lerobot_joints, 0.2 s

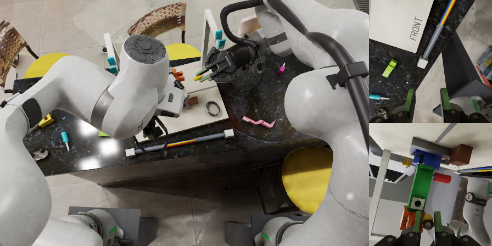R joints 13 37 -9 -104 67 89 23, 509 -28 137, -40 86 -32, -85 -48 -23, 14. L joints -12 -28 -20 -152 -4 116 25, 293 139 222, -9 17 -98, -77 -63 -4, 31. Camera 75 5 917, 32 2 -95, 4 -100 -1
{"right_j1.pos": 12.9, "right_j2.pos": 37.5, "right_j3.pos": -9.2, "right_j4.pos": -103.6, "right_j5.pos": 66.9, "right_j6.pos": 89.0, "right_j7.pos": 22.5, "right_grip.pos": 16, "left_j1.pos": -12.2, "left_j2.pos": -27.7, "left_j3.pos": -19.8, "left_j4.pos": -151.8, "left_j5.pos": -3.6, "left_j6.pos": 116.0, "left_j7.pos": 24.7, "left_grip.pos": 36}

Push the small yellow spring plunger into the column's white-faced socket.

{"right_j1.pos": 13.2, "right_j2.pos": 37.7, "right_j3.pos": -9.0, "right_j4.pos": -106.1, "right_j5.pos": 71.4, "right_j6.pos": 89.5, "right_j7.pos": 31.5, "right_grip.pos": 0, "left_j1.pos": -12.2, "left_j2.pos": -27.7, "left_j3.pos": -19.8, "left_j4.pos": -151.8, "left_j5.pos": -3.6, "left_j6.pos": 116.0, "left_j7.pos": 24.7, "left_grip.pos": 36}
